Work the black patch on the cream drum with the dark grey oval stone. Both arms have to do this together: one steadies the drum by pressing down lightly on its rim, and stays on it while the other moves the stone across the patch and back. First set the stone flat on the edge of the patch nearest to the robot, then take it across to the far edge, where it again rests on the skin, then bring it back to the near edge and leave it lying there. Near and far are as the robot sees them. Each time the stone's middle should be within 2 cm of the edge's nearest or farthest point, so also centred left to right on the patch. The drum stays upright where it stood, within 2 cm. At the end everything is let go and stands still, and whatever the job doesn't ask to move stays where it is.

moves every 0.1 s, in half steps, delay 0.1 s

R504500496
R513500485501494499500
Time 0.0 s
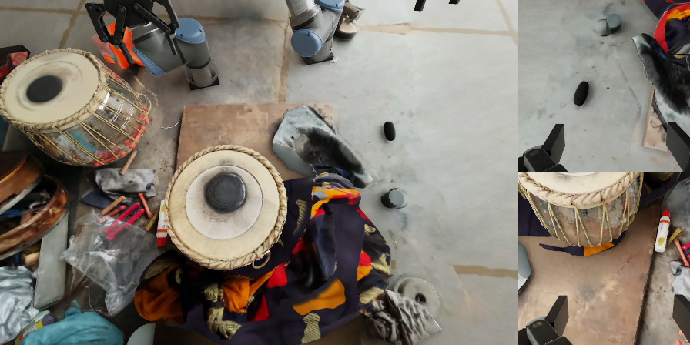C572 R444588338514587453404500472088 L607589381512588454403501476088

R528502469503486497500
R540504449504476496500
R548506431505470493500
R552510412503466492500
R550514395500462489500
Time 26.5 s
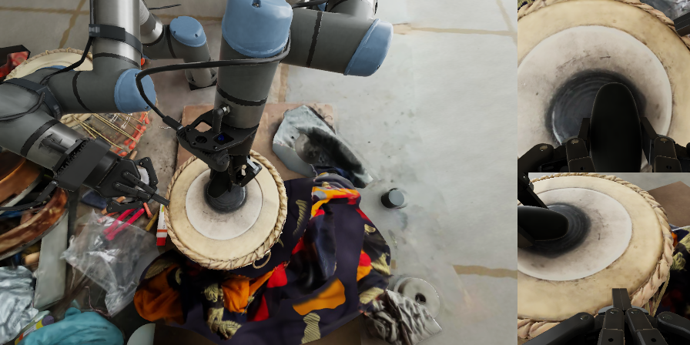C572 R450612267568564466455500411000 L479610278474589463418500557045

L497496508
L495496510
L498496510
L498496510
L498496507
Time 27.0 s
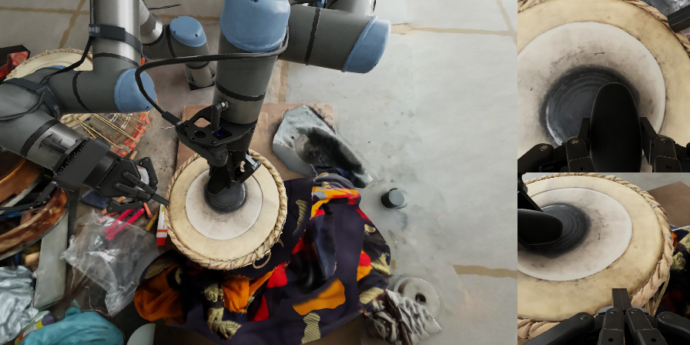C572 R450612267568564466455500411000 L479610280474589463418500557045

L497496508
L495496507
L497496508
L497498506
L498498507
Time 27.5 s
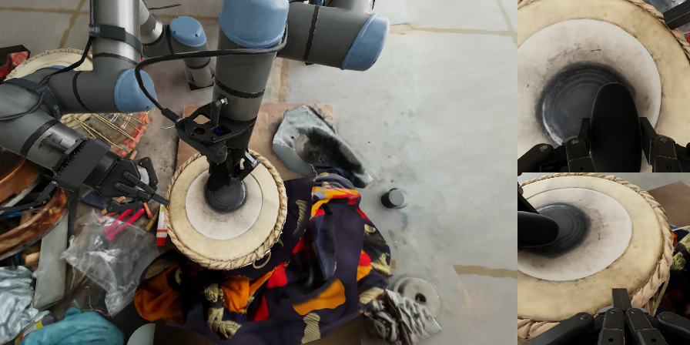C572 R450612267568564466455500411000 L478610281474589463418500557045

L498498507
L497498508
L497498508
L498498507
L498498507
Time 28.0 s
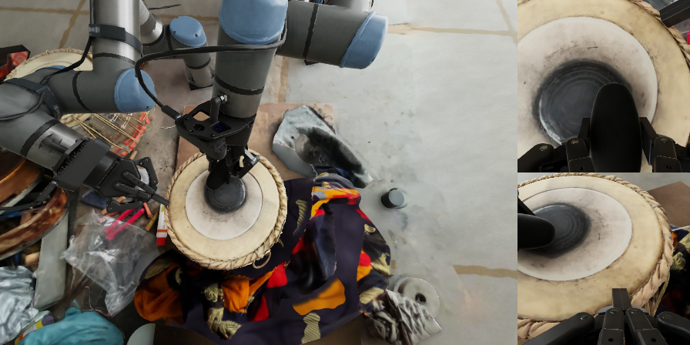C572 R450612267568564466455500411000 L478610282474589462418500557045

L498498504
L498498504
hold
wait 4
L500498500500500500530
L500498500500500500530
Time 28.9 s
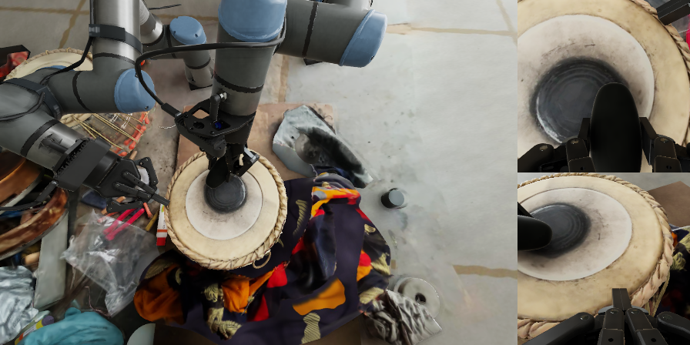C572 R450612267568564466455500411000 L478610283474589463418500557045

L499498499500500500530
L500496497500500500522
L501490501500500500510
L505488506
L508480509
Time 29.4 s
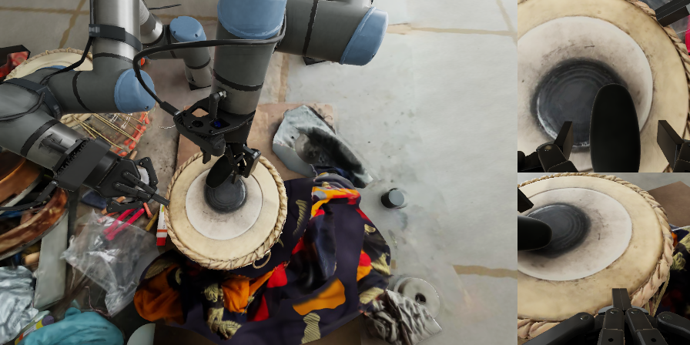C572 R450612267568564466455500411000 L478609283474589463418500557075

L509472510
L509470510
L508468512
L508472509
R491480505 L515452519
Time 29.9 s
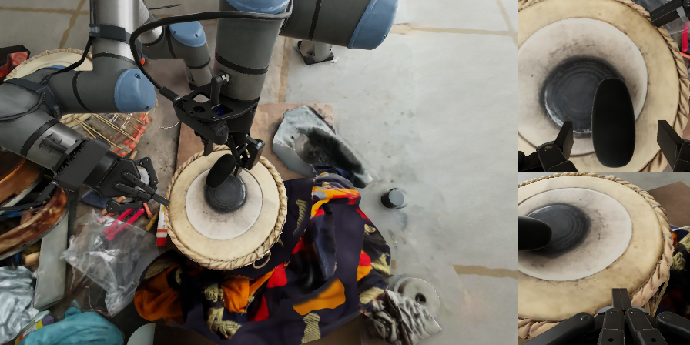C572 R450612267568564466455500411000 L479603286474589463418500557075

R483456511 L520430528
R471418516 L524416535
R465398518 L523420531
R474424513 L515452519
R488464505 L507476507
